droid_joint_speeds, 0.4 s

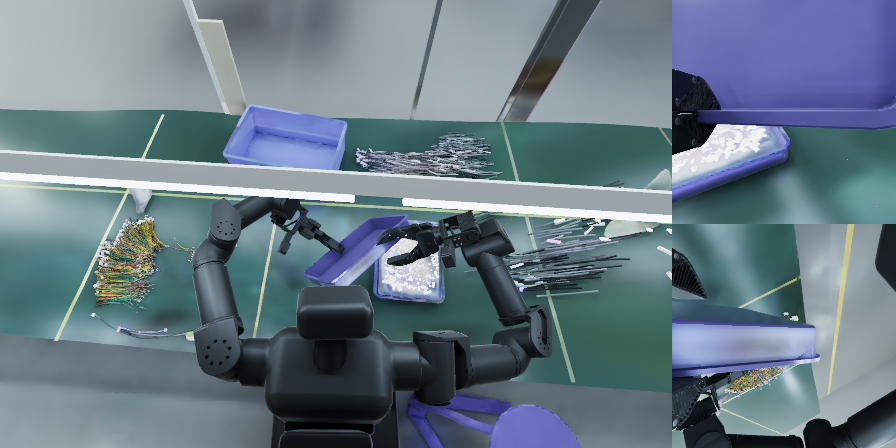R joints -22 -60 11 -110 -30 -34 82, 336 -132 401, -14 88 -46, 48 46 75, 69. L joints -95 22 -118 -60 -63 -57 50, 422 -4 205, -34 -82 -46, 32 36 -88, 4. Camera -110 -24 1345, 49 3 -87, 5 -100 -1

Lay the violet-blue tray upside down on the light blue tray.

[0.00, 0.04, 0.04, -0.04, 0.08, 0.03, -0.05, 0.37, 0.00, 0.00, 0.00, 0.00, 0.00, 0.00, 0.00, 1.00]
